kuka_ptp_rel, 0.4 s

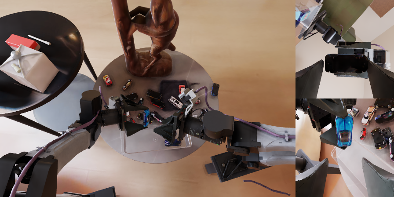R joints 60 58 24 16 11 39, 178 -17 157, 63 72 -30, 50 -67 -55, 57. L joints -23 93 36 21 63 -95, 226 32 145, -1 -96 -27, 61 -21 76, 72. Camera 20 75 738, 42 -11 -90, -27 -96 0

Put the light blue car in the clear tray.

R: PTP_REL {A1 0.02, A2 0.04, A3 -0.31, A4 0.48, A5 0.09, A6 0.28}
R: GRIP(58.4)
L: PTP_REL {A1 -0.11, A2 -0.25, A3 -0.14, A4 0.03, A5 -0.33, A6 0.03}
L: GRIP(30.8)
